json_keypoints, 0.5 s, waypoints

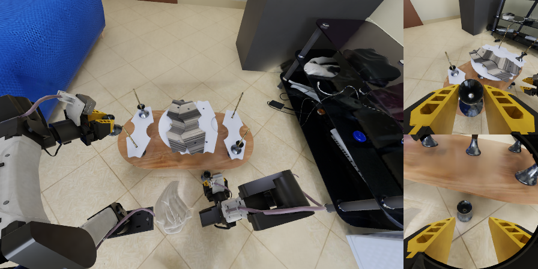R 114 -67 99, 84 2 -54, 8 -99 8, 57. L 296 300 416, 60 -66 -45, -73 -68 2, 36. Camera -31 75 835, 48 -15 -86, -17 -98 8
{"right": {"points": [12.9, -69.5, 163.9, 110.9, -28.8, 96.0, 116.8, -105.2, 102.1]}, "left": {"points": [223.5, 378.6, 470.1, 275.7, 280.9, 416.3, 316.2, 318.8, 415.4]}}

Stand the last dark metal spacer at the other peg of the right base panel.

{"right": {"points": [8.2, -55.8, 145.4, 116.1, -14.1, 95.0, 118.3, -92.0, 95.5]}, "left": {"points": [221.1, 375.4, 475.9, 286.0, 287.1, 426.0, 300.9, 300.4, 425.9]}}
